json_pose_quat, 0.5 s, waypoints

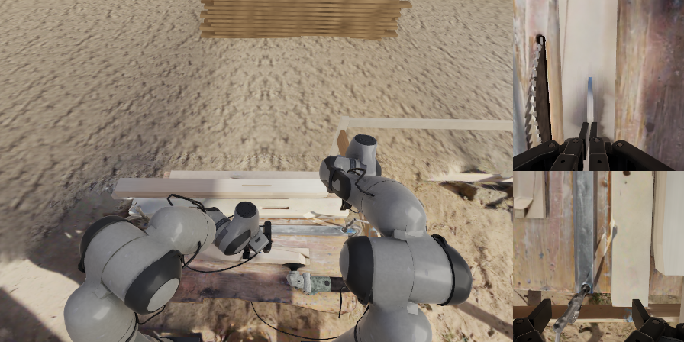R 558 -374 213, -1 0 -100, 100 2 -1, 88. L 392 12 56, -1 0 -100, -100 1 1, 5. Camera -53 -33 1150, 63 1 -78, 3 -100 1
{"right": {"position": [0.558, -0.374, 0.213], "rotation": [0.001, -0.700, -0.714, 0.004], "gripper": 0.088}, "left": {"position": [0.392, 0.012, 0.056], "rotation": [0.001, 0.702, -0.712, -0.003], "gripper": 0.005}}

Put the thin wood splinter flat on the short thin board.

{"left": {"position": [0.398, 0.006, 0.040], "gripper": 0.000}}
